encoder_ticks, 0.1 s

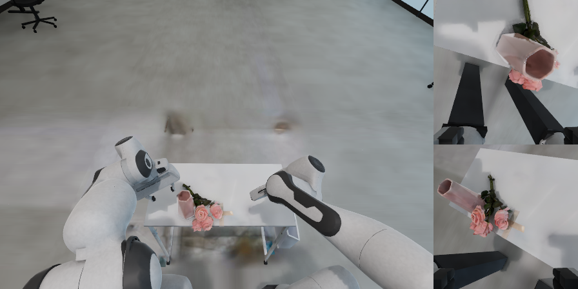R joints 22 -34 -14 -160 26 133 12, 350 -136 323, 6 46 -89, 47 -80 -38, 78. L joints 2 -17 11 -144 -16 106 44, 358 275 306, -26 -37 -89, 37 -89 26, 78. Camera -62 66 1134, 64 -2 -77, 0 -100 2
2294,1659,1893,223,2342,3557,2179,78,2068,1854,2169,412,1868,3254,2550,78

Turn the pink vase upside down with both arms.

2424,1709,1802,217,2503,3633,1962,78,2082,1982,2209,501,1789,3158,2539,78
